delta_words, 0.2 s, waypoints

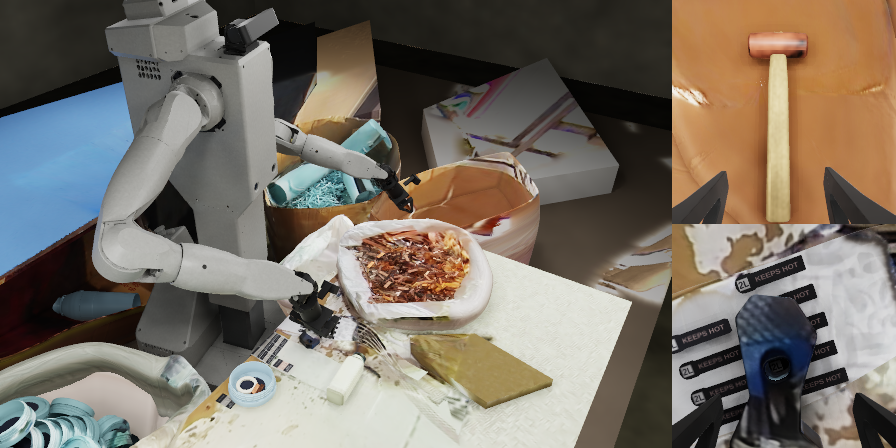R -47 1194 1237, 20 93 29, 80 1 -60, 79. L 286 1348 2092, 52 83 19, 34 0 -94, 59. Camera 1222, 0 56 83, 100 0 0

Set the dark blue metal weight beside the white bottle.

R left 3 down 6 tipleft 1 close 41 L right 0 tipaway 0 open 1
